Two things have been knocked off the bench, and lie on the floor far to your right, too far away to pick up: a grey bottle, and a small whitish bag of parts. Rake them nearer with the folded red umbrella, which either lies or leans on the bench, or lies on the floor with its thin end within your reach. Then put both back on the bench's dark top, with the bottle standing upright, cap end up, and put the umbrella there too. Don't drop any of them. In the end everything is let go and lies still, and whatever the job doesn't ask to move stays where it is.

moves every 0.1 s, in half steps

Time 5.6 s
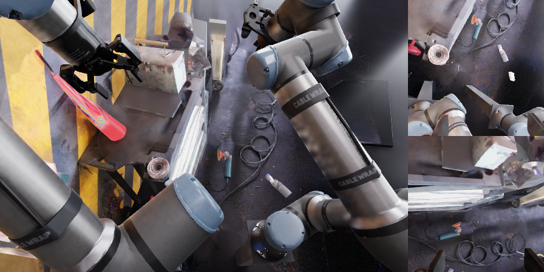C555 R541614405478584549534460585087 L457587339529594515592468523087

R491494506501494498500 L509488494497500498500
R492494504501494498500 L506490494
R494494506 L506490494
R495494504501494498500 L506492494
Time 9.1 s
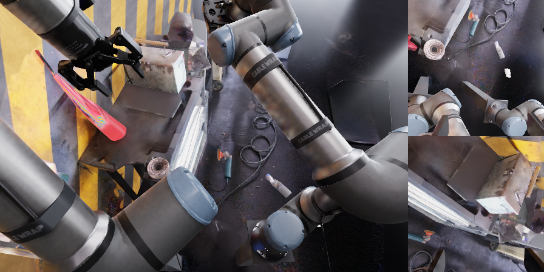C555 R507610422465581546472444578087 L459583337532594513591466524087

R296504568537410474500
R285510563539406473500
R274514558542404473500
R265522550545402472500
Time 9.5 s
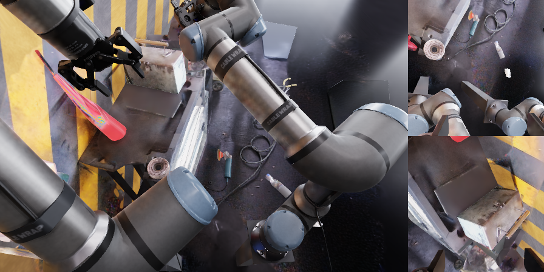C555 R482610430457579544440438551087 L459583337532594513591466524087

R256528542548402472500
R251534531551400474500
R246542521553400475500
R245548511554400476500
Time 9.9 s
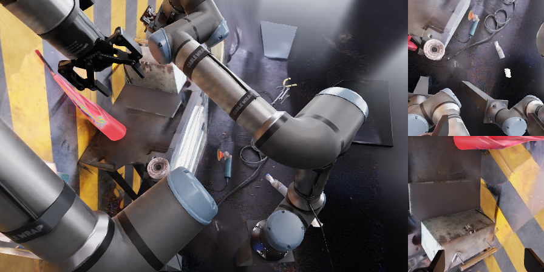C555 R452614435448576540420440509087 L459583337532594513591466524087

R246554499556402477500
R248558489558404478500
R252564479558406481500
R259568469557408483500
